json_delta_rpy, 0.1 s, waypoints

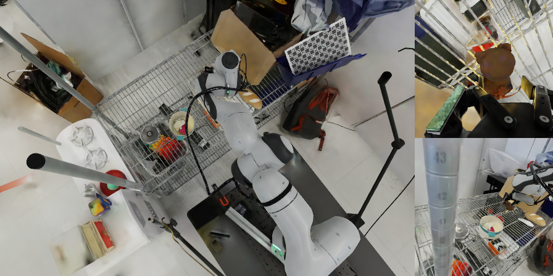R 831 -177 -4, 34 -7 -94, 53 84 13, 66. Camera 313 212 1271, 19 -13 -97, -54 -84 0

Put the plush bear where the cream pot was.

{"arm": {"position": {"x": -0.6, "y": 2.8, "z": 0.0}, "rotation": {"roll": 0.2, "pitch": 0.3, "yaw": 0.2}, "grip": 0.74}}
